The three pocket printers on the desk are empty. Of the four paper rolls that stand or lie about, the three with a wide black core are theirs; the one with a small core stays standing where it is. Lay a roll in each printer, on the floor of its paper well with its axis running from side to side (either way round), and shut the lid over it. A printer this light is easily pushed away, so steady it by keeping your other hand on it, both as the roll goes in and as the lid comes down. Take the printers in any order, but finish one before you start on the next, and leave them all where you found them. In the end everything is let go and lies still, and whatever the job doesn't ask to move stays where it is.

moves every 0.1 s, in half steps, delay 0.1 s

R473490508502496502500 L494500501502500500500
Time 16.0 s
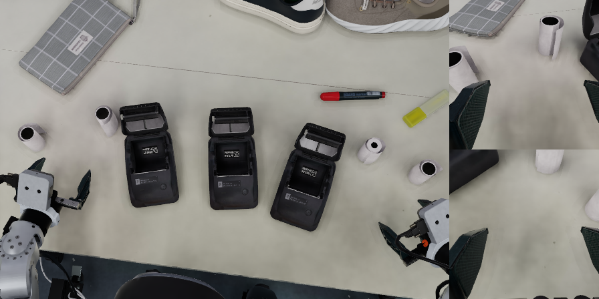C571 R576719296461560570588500548082e560686231 L428714317522537590597504475082e425699231

R446480516505494503500 L486500502504500497500
R425470525509492507500 L480502503506500497500
R441472523509494505500 L482500503
R440472521507494505460 L482498505506500499478
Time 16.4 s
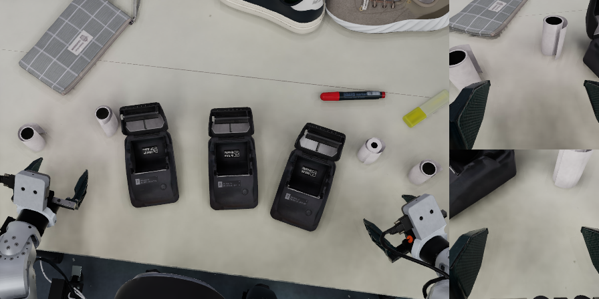C571 R566716298457557569585501552082e559687229 L426715317523535591597503475082e425699231

R434474520507494505460 L482498505506500497478
R420472520509492507460 L479498505508498497487
R439480515507494505460 L482496505
R437484513505494505463 L482496505
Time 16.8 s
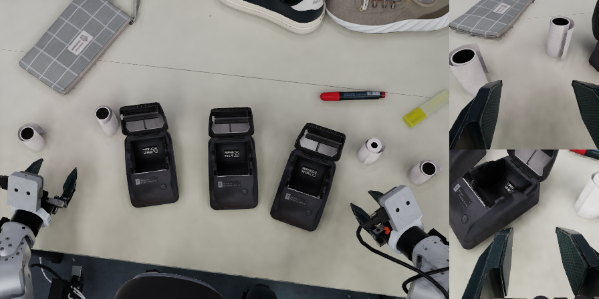C571 R555712301452553570583501556021e558689228 L423715317523532592597502475061e425699232

R431488512505494505479 L480498503506500499500
R415486514507490505500 L476498503506500499500
R435488511505492503500 L480496505506500499500
R435492511505494503500 L482496505506500499500
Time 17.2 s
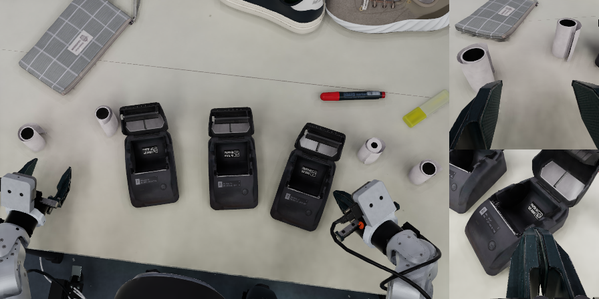C571 R544710303448550569580501559000e556692228 L421715318523530593597500475061e425699232

R429498510505494505500 L480496505506500499500
R413498512507492507500 L479496505508500499500
R435498509505494503500 L482496505
R432500508505494503500 L482496505
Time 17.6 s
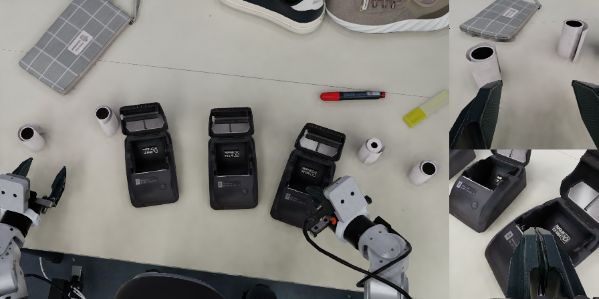C571 R532710305445547569579502562000e553695230 L418716318524526593597500475060e425699233

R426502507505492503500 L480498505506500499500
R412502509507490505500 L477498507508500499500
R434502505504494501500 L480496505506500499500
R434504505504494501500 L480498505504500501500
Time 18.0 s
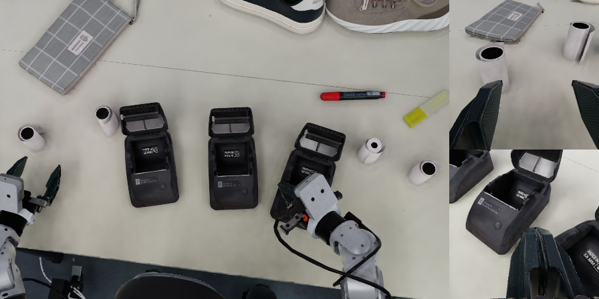C571 R518710307441543568576502565000e549699233 L415716319524524594597499475060e425699235

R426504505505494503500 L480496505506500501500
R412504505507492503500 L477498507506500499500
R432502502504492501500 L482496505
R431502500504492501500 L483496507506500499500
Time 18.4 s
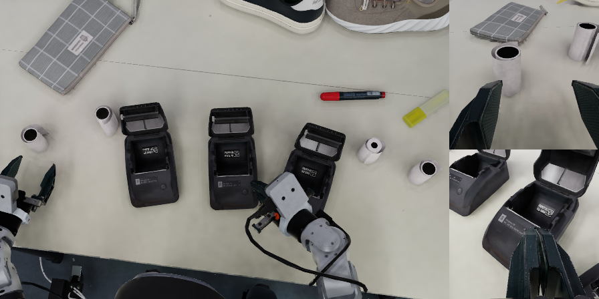C571 R508711307438541567574502567000e545702236 L413717320525522594597499475060e424700237

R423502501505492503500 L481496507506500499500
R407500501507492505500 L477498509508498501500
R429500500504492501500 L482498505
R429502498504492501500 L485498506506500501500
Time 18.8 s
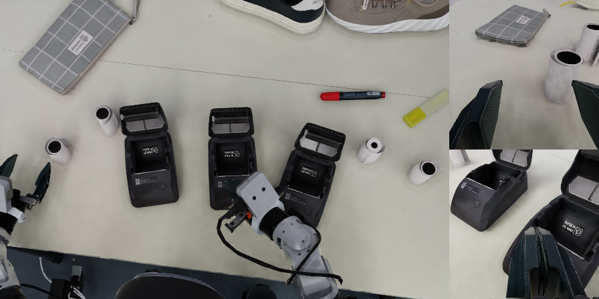C571 R496712308435538566572502570000e540705239 L410717321524518595597499476060e424700239

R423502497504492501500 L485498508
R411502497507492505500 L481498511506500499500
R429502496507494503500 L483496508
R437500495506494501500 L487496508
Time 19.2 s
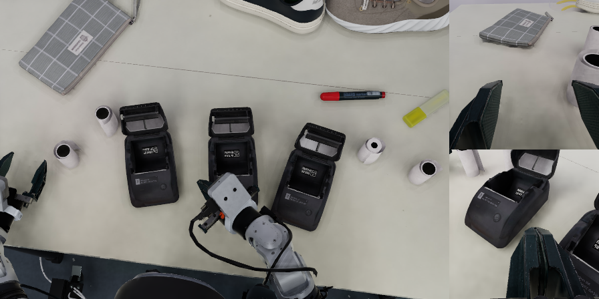C571 R484713308433536565570502572000e535707241 L408718322525515596597498475060e424700242

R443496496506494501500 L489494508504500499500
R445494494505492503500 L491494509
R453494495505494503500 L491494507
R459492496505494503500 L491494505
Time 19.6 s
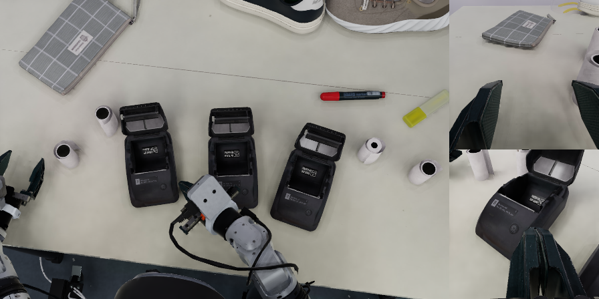C571 R477714308431535564568501573000e530707243 L407718323525514596597497475060e424700244

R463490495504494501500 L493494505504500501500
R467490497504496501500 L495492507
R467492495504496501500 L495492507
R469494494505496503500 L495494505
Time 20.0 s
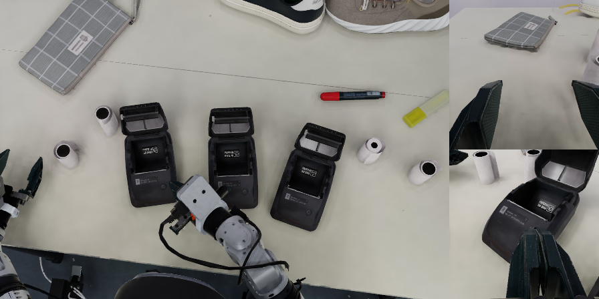C571 R474714308431534563568501573000e529708243 L407718323524513596597497476060e424699245

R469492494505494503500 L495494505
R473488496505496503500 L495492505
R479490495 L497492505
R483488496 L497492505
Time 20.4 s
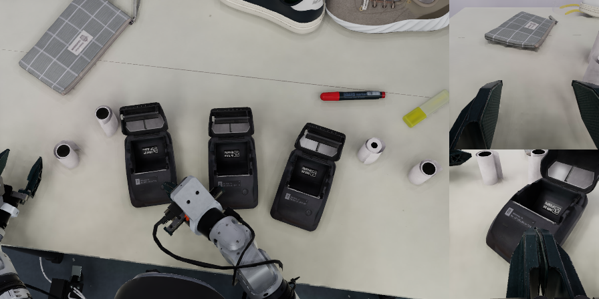C571 R471714308430534563567501574000e527708244 L406718324524513596597497476060e423699246

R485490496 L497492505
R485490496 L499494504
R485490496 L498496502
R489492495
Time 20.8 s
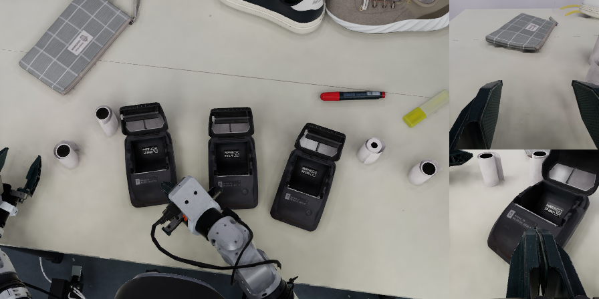C571 R470714308430533563567501574000e527708244 L406718324525512596597498476060e423699246

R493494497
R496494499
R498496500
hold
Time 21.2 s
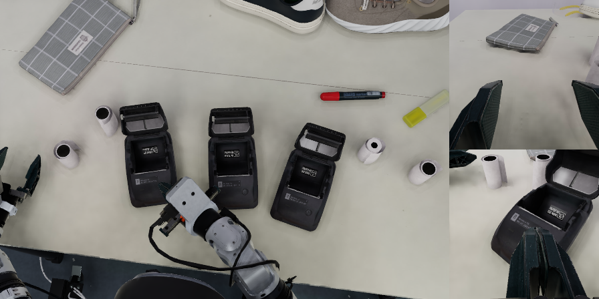C571 R470713307429532563566500575000e527708244 L406717324525512596597498475060e423699246

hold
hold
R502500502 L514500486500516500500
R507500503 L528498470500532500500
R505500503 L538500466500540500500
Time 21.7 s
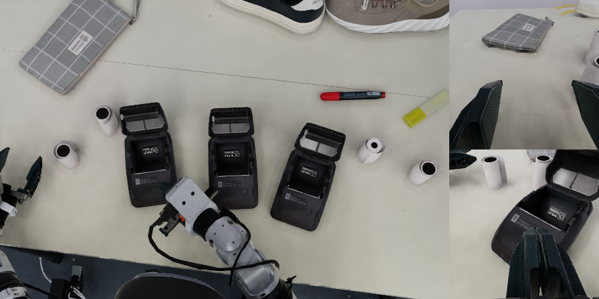C571 R470713308429532563567500575000e527708244 L408717322533513593594499467060e422698246

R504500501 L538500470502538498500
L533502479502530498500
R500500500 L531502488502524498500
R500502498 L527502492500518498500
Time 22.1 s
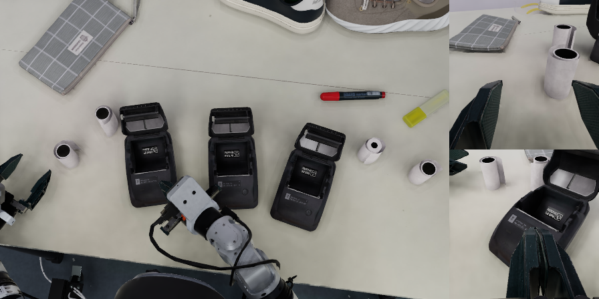C571 R470713308430532563567500574000e527708244 L414717318551512585586499449060e421697248

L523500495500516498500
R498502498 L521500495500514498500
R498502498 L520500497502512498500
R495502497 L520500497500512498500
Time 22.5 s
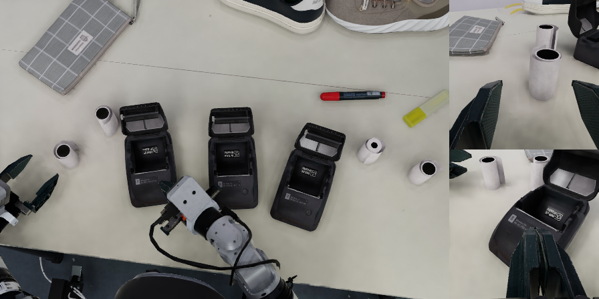C571 R470713308430532563567500574000e527708244 L418717317558512580581499442060e421697249

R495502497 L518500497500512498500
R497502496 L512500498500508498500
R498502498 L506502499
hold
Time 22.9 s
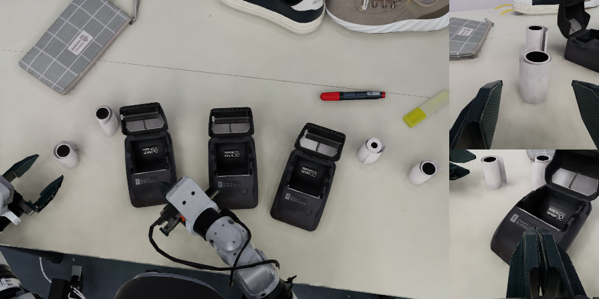C571 R470713307429532563566500575000e527708244 L420717317562512578578498438060e421697250

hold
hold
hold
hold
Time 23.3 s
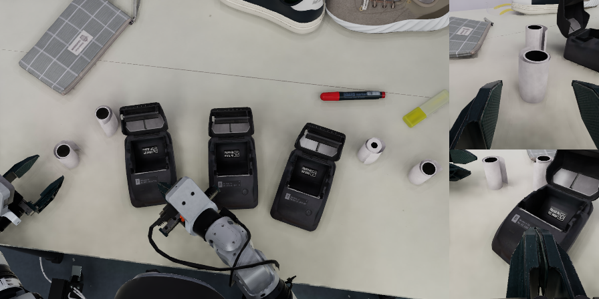C571 R469713307429532563566500575000e526708244 L420718317562512577578498438060e421697250

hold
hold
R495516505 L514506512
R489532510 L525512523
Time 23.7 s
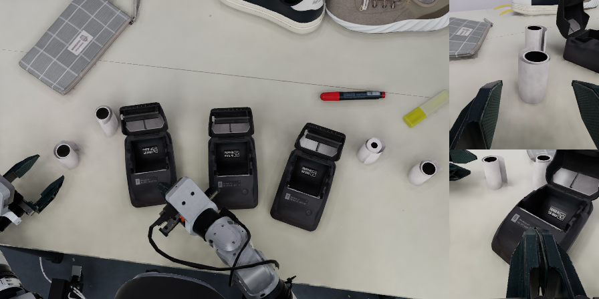C571 R469713307429532563566500575000e526708244 L420717317563511577578498437060e421697251

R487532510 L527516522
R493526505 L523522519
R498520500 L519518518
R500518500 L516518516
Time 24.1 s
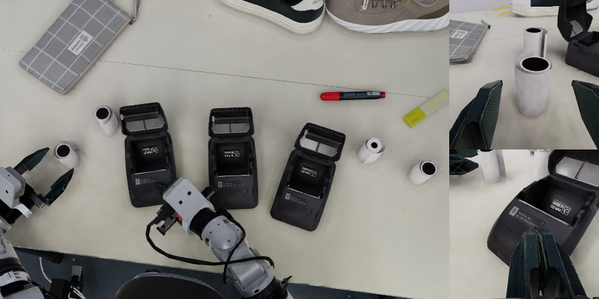C571 R468719309429532563567501575000e526708243 L424719322562511577578498437060e423698253

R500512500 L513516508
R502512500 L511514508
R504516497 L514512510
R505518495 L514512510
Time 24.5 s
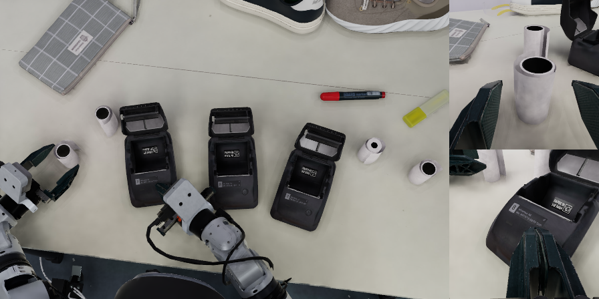C571 R468719309429530563566500575000e526708243 L426720324562511578578498438060e424698255

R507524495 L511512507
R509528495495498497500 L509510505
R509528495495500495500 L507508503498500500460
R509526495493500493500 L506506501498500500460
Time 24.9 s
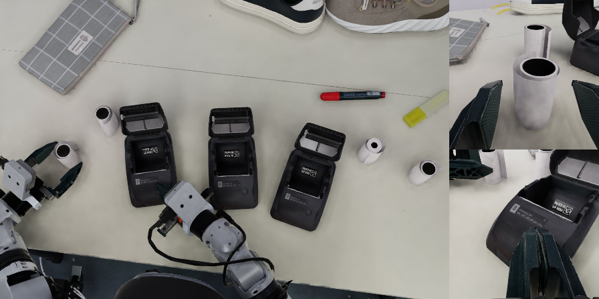C571 R467719309427527563566500575000e526708242 L426721325562511578578498438047e424698256

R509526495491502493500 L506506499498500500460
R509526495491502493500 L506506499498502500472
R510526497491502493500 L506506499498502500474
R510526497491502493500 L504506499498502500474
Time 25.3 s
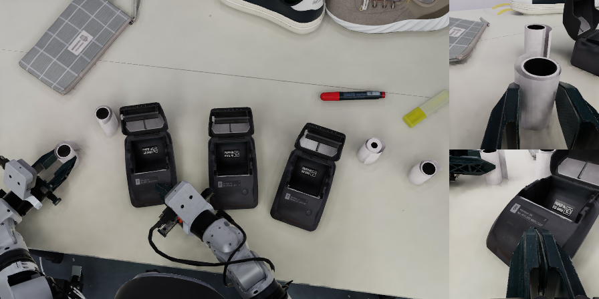C571 R467719309428527563566500575000e526708242 L427721325562511578578498438026e424698256

R508524497491500493500 L502504500500500500475
R508522497493500493500 L502504500
R508522497493502495500 L502504498
R508520497493502495500
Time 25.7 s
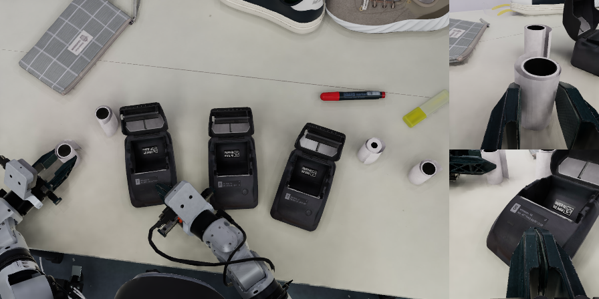C571 R467720309427528563566499576000e526708242 L427721325562511578578499438026e424698256

R508520497493502495500
R508522497493502495500
R508522497493502495500
R508522497493502495500
R508520497493500495500
R508522497493502495500
R506520497493502495500
R506520497493502495500
R508522497493502495500
R508522497493502495500
R508520497493502495500 L499476496
R508520497493502495500 L499450494
R508522497493500495500 L514442502496506515490
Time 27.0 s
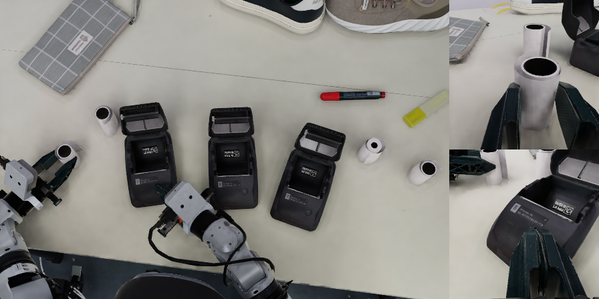C571 R467720309427528563566500576000e526708242 L427721323562515577578496437026e424698254

R508522497493502495500 L531440516496510527490
R508522497493502495500 L541444520495514539490
R508520497493502495500 L545454516494514543490
R508520497493502495500 L546458512492514544490
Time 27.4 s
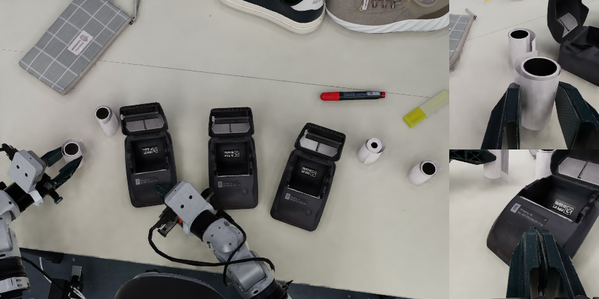C571 R467720309427528563566500575000e526708242 L433715324563532571573505432026e420696249

R508520497493500495500 L548460509492514544490
R508522497493502495500 L549462505492512542490
R508522497493502495500 L551464501492512542490
R508520497493502495500 L550464499492512542490
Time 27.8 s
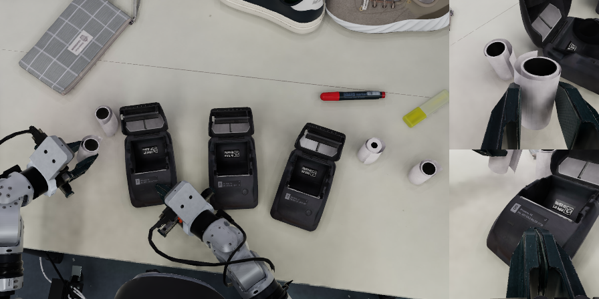C571 R467720309427528563566500575000e526708242 L443711323557556560563517424026e415690252

R508522497493502495500 L548468497492514544490
R508522497493502495500 L544474494492512544490
R508522497493502495500 L541478492492512544490
R508520497493500495500 L538484495490510542490
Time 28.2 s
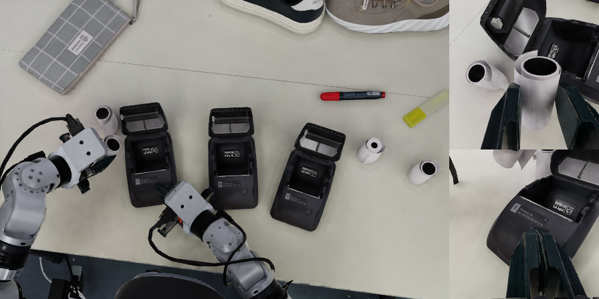C571 R467720309427528563566500575000e526708242 L451708321546573550550526417026e415683262

R508520497493500495500 L532490499490510544490
R508520497493502495500 L529500504488510544490
R506520497493502495500 L527508506488510546490
R508520497493502495500 L526514510488508544490
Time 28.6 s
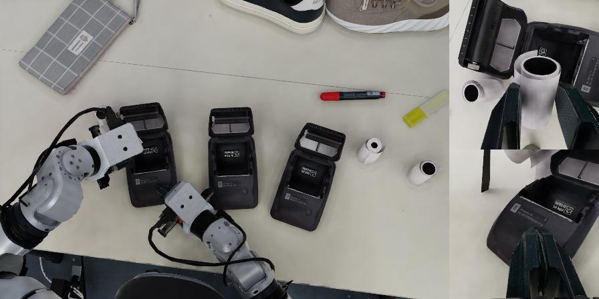C571 R467720309427528563566500575000e526708242 L458707321529586542536531412026e419676274

R508522497493502495500 L520520515489504538490
R508522497493502495500 L514518516492504531490
R508522497493502495500 L511510519497502525490
R508522497493502495500 L509500521501502518490
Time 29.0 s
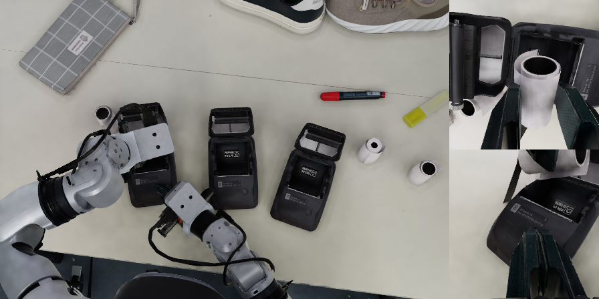C571 R467720309427528563566500575000e526708242 L462712322513593534526530408026e426671282

R508522497493502495500 L511494521502502514490
R508522497493502495500 L509490521504502512490
R508520497493500495500 L513490522503502510490
R508520497493500495500 L513488522503500510490
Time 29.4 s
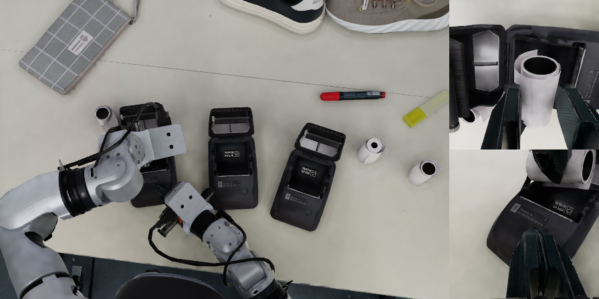C571 R467720309428527563566500575000e526708242 L463714323507595532522529407026e430670286

R508520497493502495500 L511486523505500507490
R508520497493502495500 L505484521507500503490
R508520497493502495500 L503482520508500499490
R508522497493502495500 L505478520510500497490
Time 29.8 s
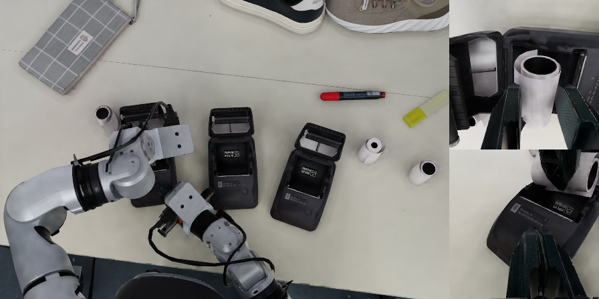C571 R467720309428527563566500575000e526708242 L464715323502595530521529407026e433669287

R508522497493502495500 L507476519510500497490
R508522497493502495500 L507476519510500497490
R508522497493500495500 L507476517510500497490
R508522497493500495500 L504482516508500497490
